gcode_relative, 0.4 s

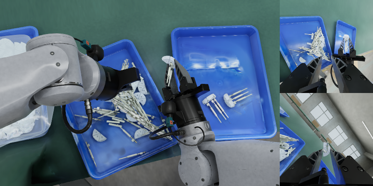R 458 -79 138, 98 20 9, 6 -64 76, 19. L 383 35 174, 20 -39 -90, 8 -91 41, 25. Camera 105 15 887, 36 -2 -93, -5 -100 0

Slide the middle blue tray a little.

T1 G91 G1 X0.0 Y0.0 Z0.0 A0.0 B0.0 C0.0 S0.0
T2 G91 G1 X-31.2 Y35.8 Z-11.0 A1.6 B0.5 C4.6 S25.9
